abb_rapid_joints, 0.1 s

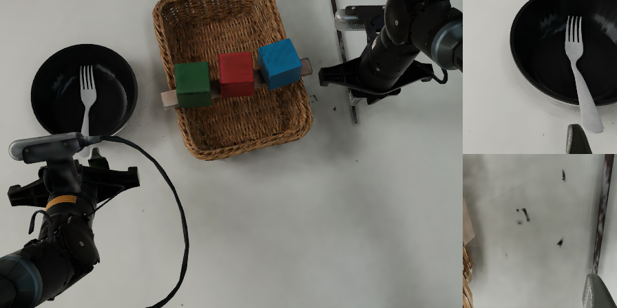R joints 7 121 -83 6 54 5, 403 -241 58, 0 10 -99, -6 -99 -10, 19. L joints -35 97 -31 -60 -31 31, 345 186 111, 75 0 -66, 0 -100 0, 39. Camera 38 20 913, 33 -5 -94, -15 -99 0
T_ROB_R: MoveAbsJ [7.2,120.7,-82.8,5.8,54.0,5.4], vmax, fine, tool0;
T_ROB_R: g_MoveTo 19.3;
T_ROB_L: MoveAbsJ [-34.9,97.5,-30.7,-59.8,-31.1,30.9], vmax, fine, tool0;
T_ROB_L: g_MoveTo 39.2;

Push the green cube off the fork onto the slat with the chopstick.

T_ROB_R: MoveAbsJ [6.7,118.5,-81.8,5.9,55.9,5.4], vmax, fine, tool0;
T_ROB_R: g_MoveTo 20.1;
T_ROB_L: MoveAbsJ [-35.1,96.7,-30.1,-60.9,-29.8,32.1], vmax, fine, tool0;
T_ROB_L: g_MoveTo 40.1;
